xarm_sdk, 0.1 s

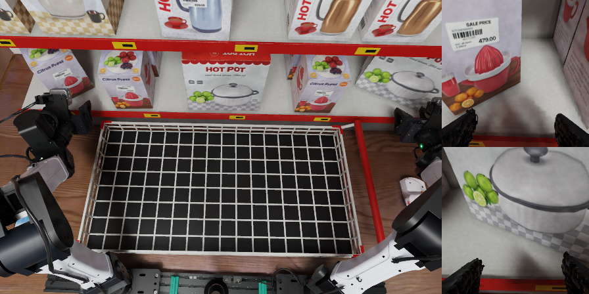R 466 -522 174, 95 6 -31, 6 -100 -1, 62. L 453 417 168, 94 3 -33, 2 -100 -2, 62. Camera 21 4 864, 41 0 -91, 3 -100 1
right.set_servo_cartesian([465.6, -521.9, 174.0, -177.8, -71.7, 1.1])
right.set_gripper_position(594)
left.set_servo_cartesian([453.1, 416.7, 168.3, -175.9, -70.7, -2.8])
left.set_gripper_position(589)

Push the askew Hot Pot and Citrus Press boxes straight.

right.set_servo_cartesian([464.4, -527.2, 173.9, -177.8, -71.6, -0.4])
right.set_gripper_position(587)
left.set_servo_cartesian([451.1, 420.0, 171.2, -179.3, -71.2, 0.1])
left.set_gripper_position(588)
